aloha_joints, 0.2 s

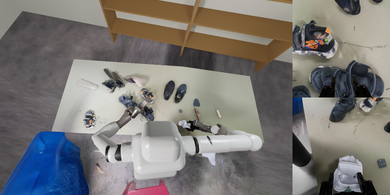R joints -33 84 -39 -89 32 -39 16, 177 -323 128, 33 69 -65, 90 -43 0, 50. L joints -25 33 65 -95 -41 46 6, 386 31 113, 34 -42 -84, -78 -63 0, 33. Camera -2 49 1435, 35 -2 -94, -9 -100 -2
[-0.440, 0.579, 1.142, -1.665, -0.717, 0.808, 0.096, 0.47, -0.578, 1.468, -0.681, -1.551, 0.552, -0.674, 0.278, 0.72]

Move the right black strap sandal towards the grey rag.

[-0.422, 0.556, 1.164, -1.623, -0.699, 0.772, 0.100, 0.47, -0.541, 1.355, -0.678, -1.453, 0.501, -0.680, 0.325, 0.14]
